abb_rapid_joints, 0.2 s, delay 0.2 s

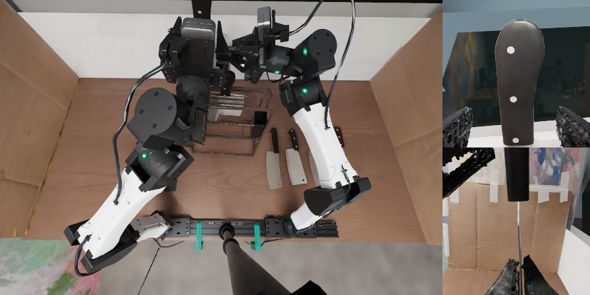R joints 19 101 113 15 -67 18, 352 33 574, 4 99 16, 99 -6 13, 2. L joints -49 79 108 -6 -39 19, 310 73 654, 95 -8 31, -6 -100 -7, 64. Camera -8 39 895, 38 -1 -93, 0 -100 1
T_ROB_R: MoveAbsJ [19.2,100.9,113.4,15.0,-67.2,18.0], vmax, fine, tool0;
T_ROB_R: g_MoveTo 2.4;
T_ROB_L: MoveAbsJ [-48.5,78.7,108.3,-6.3,-39.5,18.7], vmax, fine, tool0;
T_ROB_L: g_MoveTo 64.3;

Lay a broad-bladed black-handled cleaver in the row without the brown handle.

T_ROB_R: MoveAbsJ [19.2,101.3,113.4,15.3,-67.6,17.7], vmax, fine, tool0;
T_ROB_R: g_MoveTo 0.0;
T_ROB_L: MoveAbsJ [-48.5,79.0,108.3,-6.4,-39.1,18.6], vmax, fine, tool0;
T_ROB_L: g_MoveTo 64.0;
